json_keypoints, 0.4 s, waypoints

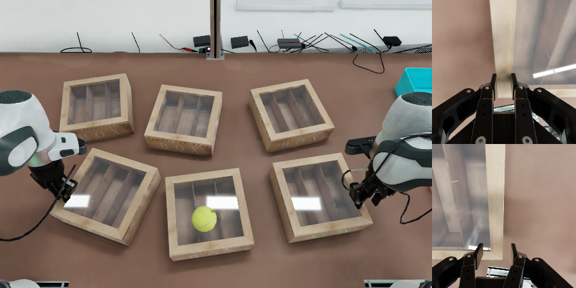R 258 -430 111, -27 -5 -96, 16 -99 1, 50. L 285 449 95, -27 8 -96, -33 -94 1, 24. Camera -4 1 881, 51 0 -86, 0 -100 0
{"right": {"points": [290.9, -423.6, 226.2, 252.6, -395.6, 110.6, 264.0, -464.4, 111.2]}, "left": {"points": [317.1, 439.3, 210.6, 277.9, 427.7, 95.7, 292.5, 469.7, 95.0]}}

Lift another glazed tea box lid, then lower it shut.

{"right": {"points": [292.3, -421.3, 225.3, 253.8, -392.5, 110.0, 265.2, -461.0, 109.9]}, "left": {"points": [303.8, 444.1, 226.5, 259.8, 422.4, 111.8, 283.0, 487.4, 111.3]}}
